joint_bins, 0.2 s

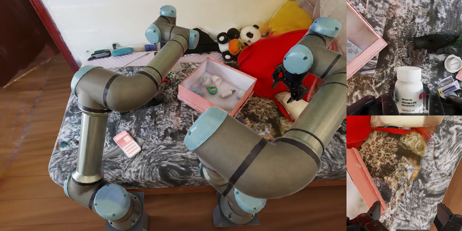R joints 43 -103 102 -89 -90 -158, 368 -446 316, 0 1 -100, -93 -37 0, 88. L joints 62 -52 57 -91 -87 -34, 718 38 194, -4 9 -100, -12 99 9, 43. Camera -166 14 980, 57 0 -82, -4 -100 -3

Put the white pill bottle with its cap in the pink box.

128 128 128 128 128 128 255 120 121 129 130 125 146 8
